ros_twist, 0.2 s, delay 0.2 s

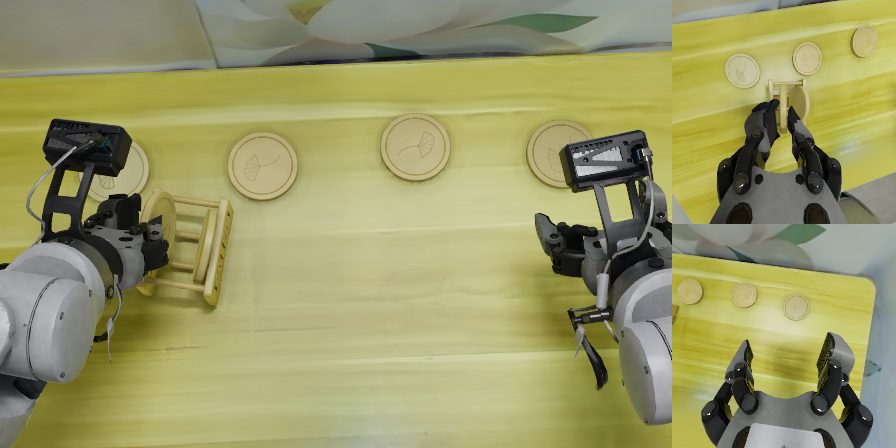R 460 -252 156, 67 11 -73, 17 -99 1, 94. L 466 164 135, 49 -25 -83, -20 -96 18, 9. Camera 223 -6 1163, 23 -1 -97, -4 -100 0

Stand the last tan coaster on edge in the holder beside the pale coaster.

right_twist: {linear: {x: 0.000, y: 0.000, z: 0.000}, angular: {x: 0.00, y: 0.00, z: 0.00}}
right_gripper: {position: 0.095}
left_twist: {linear: {x: 0.000, y: 0.000, z: 0.000}, angular: {x: 0.00, y: 0.00, z: 0.00}}
left_gripper: {position: 0.000}
